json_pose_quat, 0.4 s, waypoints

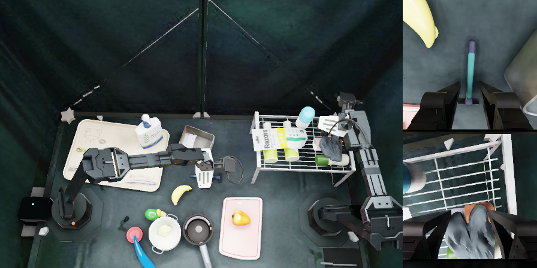R 248 -458 205, 20 -4 -98, -19 -98 0, 54. L 148 -29 16, 0 -21 -98, 100 2 0, 29. Camera -297 3 1304, 44 0 -90, 3 -100 1
{"right": {"position": [0.248, -0.458, 0.205], "rotation": [0.012, 0.990, -0.094, 0.104], "gripper": 0.054}, "left": {"position": [0.148, -0.029, 0.016], "rotation": [0.075, 0.695, 0.711, -0.074], "gripper": 0.029}}

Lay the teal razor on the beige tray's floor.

{"right": {"rotation": [0.012, 0.990, -0.098, 0.103], "gripper": 0.039}, "left": {"rotation": [0.075, 0.696, 0.711, -0.074], "gripper": 0.012}}
